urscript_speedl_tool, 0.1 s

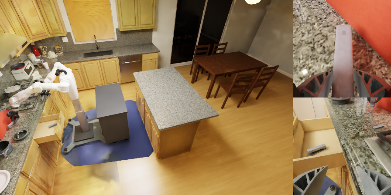R -1509 1384 1624, 4 50 -86, -100 0 -4, 47. L -1659 1397 1190, -17 83 -53, -95 1 31, 27. Camera 1444, 0 64 77, 100 0 0

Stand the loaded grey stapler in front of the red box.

speedl(in_tool([0.000, 0.000, 0.000, 0.00, 0.00, 0.00]), a=5) # right
rq_move(108) # right
speedl(in_tool([0.021, 0.052, 0.090, 0.00, 0.00, 0.00]), a=5) # left
rq_move(253) # left
